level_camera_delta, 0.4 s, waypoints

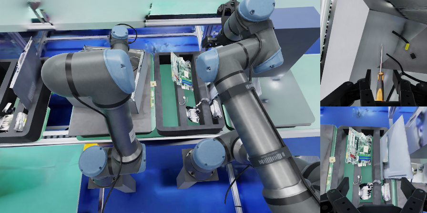R 232 562 571, -2 89 45, 100 0 5, 88. L -251 895 723, -22 97 6, 96 21 17, 40. Camera 986, 0 88 47, 100 0 0

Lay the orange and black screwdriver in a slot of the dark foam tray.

L488559506500501500499
